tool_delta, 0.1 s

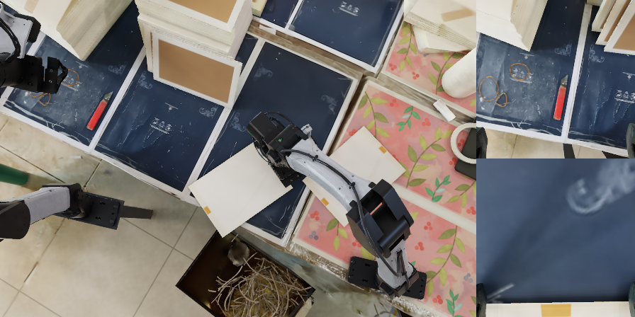R 110 1048 169, 3 100 2, 56 0 -83, 98. L -407 749 317, 10 89 45, 97 0 -23, 98. Camera 1062, 0 99 17, 100 0 0

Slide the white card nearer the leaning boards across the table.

R497503492500497499501 L500500500500500500501
